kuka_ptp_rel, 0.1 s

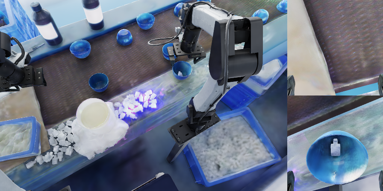R joints -22 87 62 -65 0 0, 235 -404 92, 0 0 -100, -38 -93 0, 97. L joints -17 115 101 -64 0 1, 415 184 121, 19 -6 -98, -30 -95 0, 97. Camera -121 -4 712, 42 -24 -87, -50 -87 0

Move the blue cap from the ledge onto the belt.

R: GRIP(98.2)
L: PTP_REL {A1 -0.08, A2 -0.02, A3 -0.17, A4 0.06, A5 -0.11, A6 -0.03}
L: GRIP(97.9)
